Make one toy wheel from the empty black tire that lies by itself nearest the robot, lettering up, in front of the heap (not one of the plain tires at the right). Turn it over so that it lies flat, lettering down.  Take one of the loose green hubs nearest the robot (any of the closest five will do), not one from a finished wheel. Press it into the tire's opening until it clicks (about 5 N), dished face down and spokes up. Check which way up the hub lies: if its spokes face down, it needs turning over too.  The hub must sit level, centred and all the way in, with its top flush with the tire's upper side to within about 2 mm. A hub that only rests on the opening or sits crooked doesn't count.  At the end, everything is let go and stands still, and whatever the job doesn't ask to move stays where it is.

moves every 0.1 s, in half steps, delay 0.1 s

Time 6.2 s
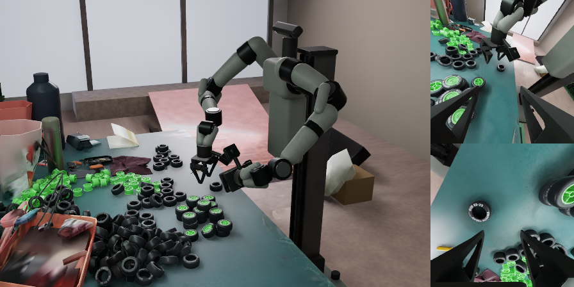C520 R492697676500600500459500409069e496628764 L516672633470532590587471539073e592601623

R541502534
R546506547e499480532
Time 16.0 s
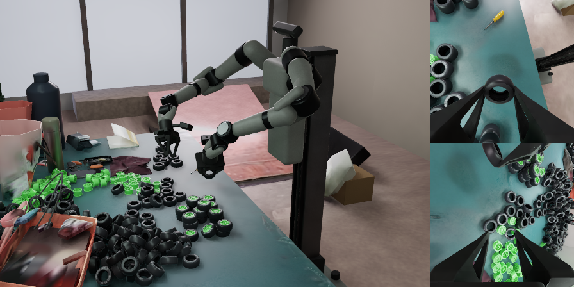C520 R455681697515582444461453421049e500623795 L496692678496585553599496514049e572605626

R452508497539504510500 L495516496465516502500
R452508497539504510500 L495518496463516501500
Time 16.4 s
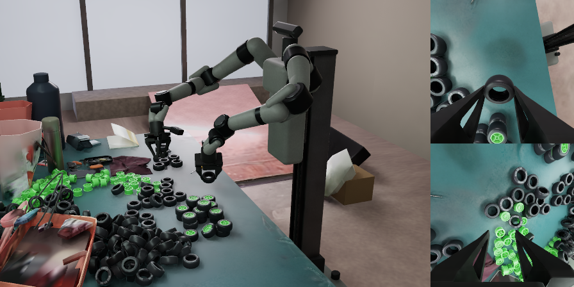C520 R445684697508594468461473412049e495621784 L495696676499596530600499505049e566603629

R454514498539504510500e485496426 L497524497465516502500
R467526496531502507500e490502434 L497528497471512502500
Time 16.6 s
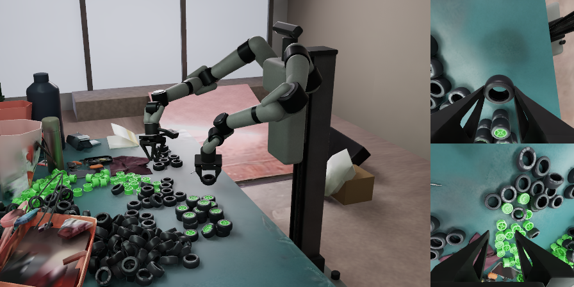C520 R440685698505598481460485410049e493620777 L495698676500598517600500500049e562603630

R481530495522502504500 L494524498480508501500
R485530501516502502500 L495522492485504501500
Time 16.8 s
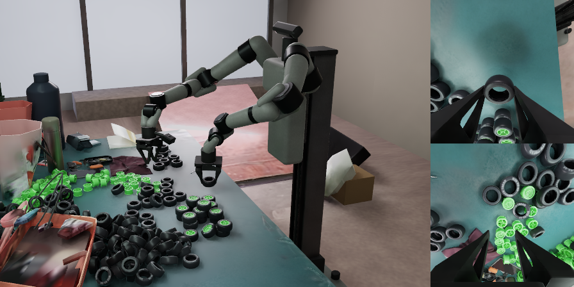C520 R437688697503599490459492409049e493620771 L495701676500600509600500495049e559604632

R489522502514500503500 L496518492487504500500
R491514501509500503500 L500512496492502499500
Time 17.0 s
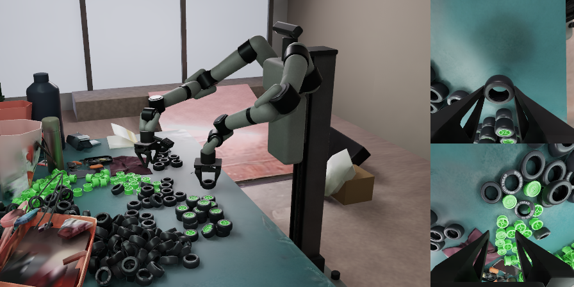C520 R436692697502600495458496409049e492621767 L495703676500600504600500494049e557605633

R495510502506500502500 L500512496
R496510505e499488487 L498514493
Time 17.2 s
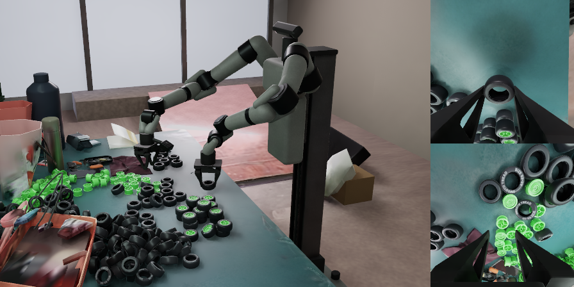C520 R435693697501600497458497409049e492621765 L495704676500600502600500493049e556605633

R498512506e498488489 L500516494
R497508501504498501500 L503516497498500499500
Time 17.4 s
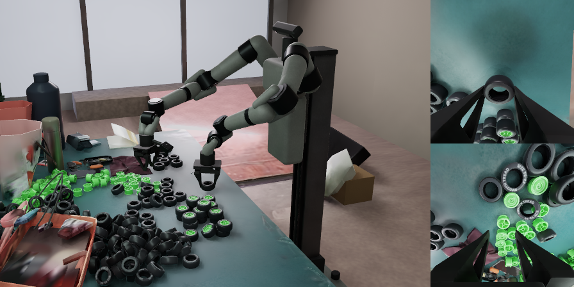C520 R434695698501600499458499409049e492621765 L494704675500600501600500493049e556606634

R500506496 L504516500
R500508496 L503516499
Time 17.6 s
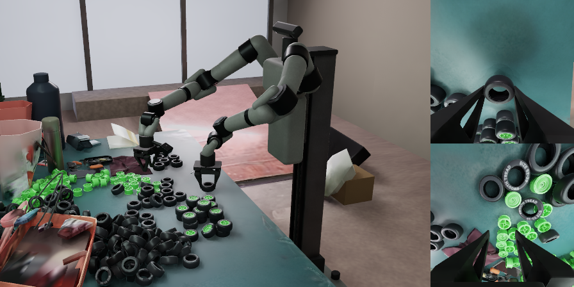C520 R435695698501600499458500409049e492620764 L495705675500600501600500493049e556606634

R500508500 L500514496497500501500
R497506503 L501512496
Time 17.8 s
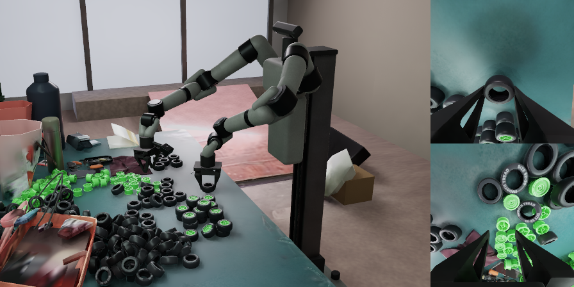C520 R435696697501600499458499409049e492620763 L495706675500600501600500492049e556607634

R497502503 L501508498
R499502504 L501506496
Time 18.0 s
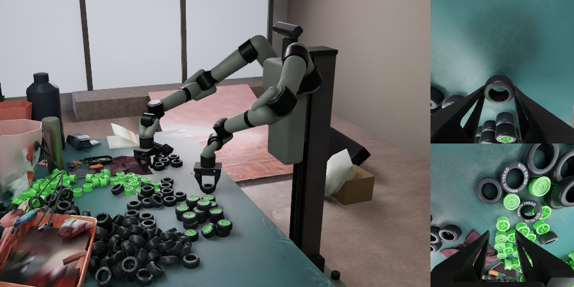C520 R435696697501600499458499409049e492620763 L495707675500600500600500492049e555607634

L501506496
L501506496
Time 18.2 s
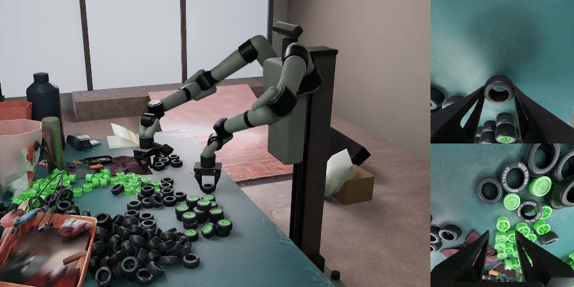C520 R435696697501600499458500409049e492620763 L495707675500600500600500492049e555607634

L501506496
L501504498
hold
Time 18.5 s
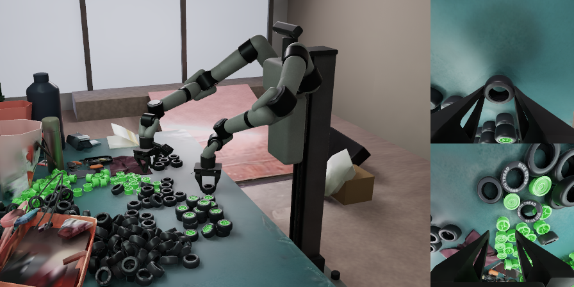C520 R435696697501600499458499409049e492620763 L495707675500600500600500492049e555607634

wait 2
R490508503 L501504498
R481514506 L500506500
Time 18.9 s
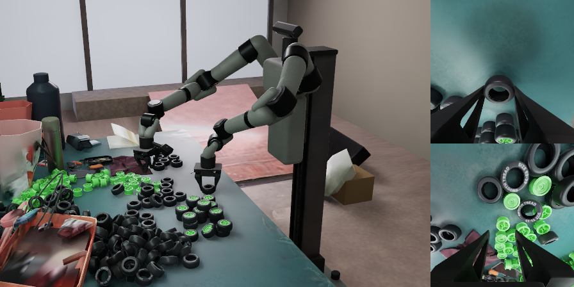C520 R434697697500600499459500409049e492620762 L495707675500600500600500493049e555608634

R484532503 L500506500501500498519
R498546493 L501502503501500498519
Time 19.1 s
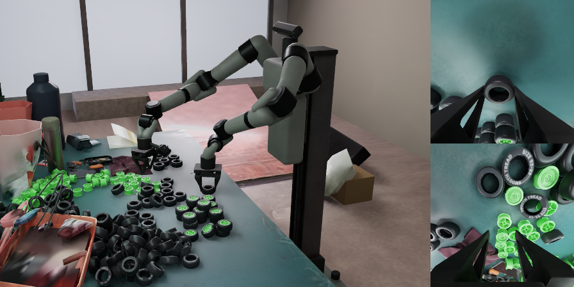C520 R431698699500600500458500409049e492621760 L495708675500600500600500493051e555608634

R509546488 L500500500500500500513
R508534490
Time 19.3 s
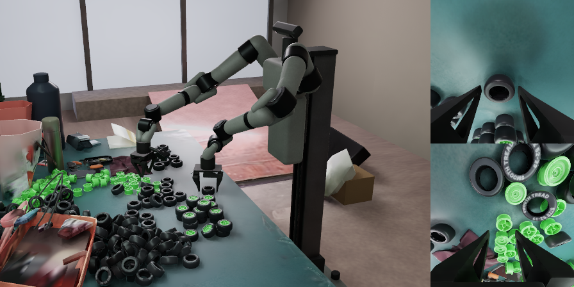C520 R431703699500600500458500409049e493622758 L495708675500600500600500493066e555608634

R503520491 L501482503
R503516491 L501464503
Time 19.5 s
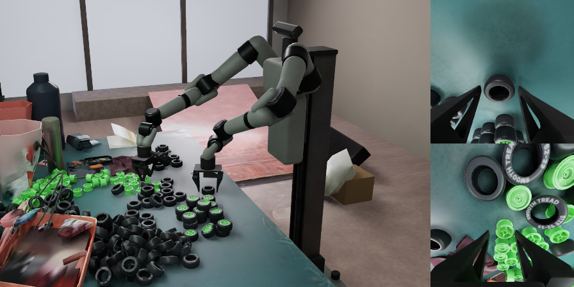C520 R431706699500600500458500409049e493623756 L495708675500600500600500493066e555608634

R505510491498500499476 L507440494
R504504495500500500476 L514430473
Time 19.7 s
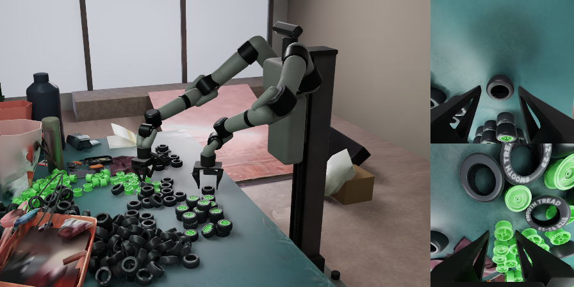C520 R432708699500600500459500409043e493624755 L495705676499600500600501491066e556606634

R501500496500500500487 L514432467
R501500496500500500493 L524450458
